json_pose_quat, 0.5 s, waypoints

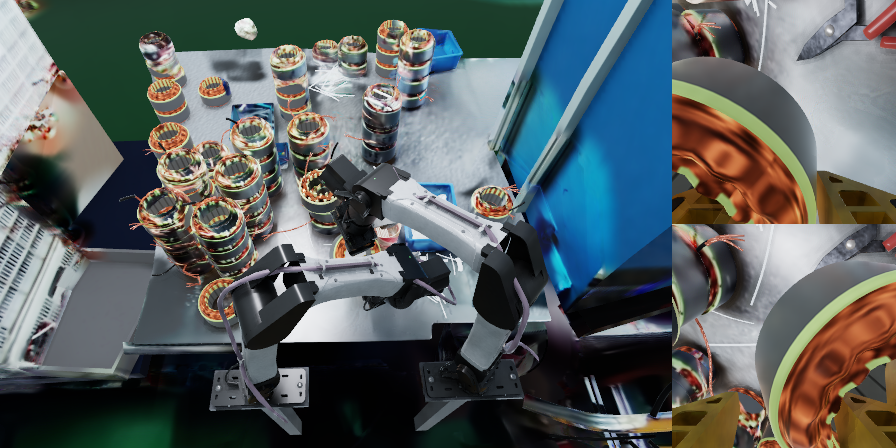R 279 23 183, 25 18 -95, -88 -38 -30, 46. L 215 -6 123, 61 31 -73, -69 -25 -68, 28. Camera -183 48 898, 57 0 -82, -3 -100 -3
{"right": {"position": [0.279, 0.023, 0.183], "rotation": [0.144, -0.828, 0.540, -0.055], "gripper": 0.046}, "left": {"position": [0.215, -0.006, 0.123], "rotation": [0.323, -0.769, 0.521, -0.180], "gripper": 0.028}}

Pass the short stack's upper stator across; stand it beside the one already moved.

{"right": {"position": [0.276, 0.017, 0.172], "rotation": [0.128, -0.829, 0.542, -0.046]}, "left": {"position": [0.218, -0.005, 0.126], "rotation": [0.334, -0.765, 0.516, -0.191], "gripper": 0.000}}
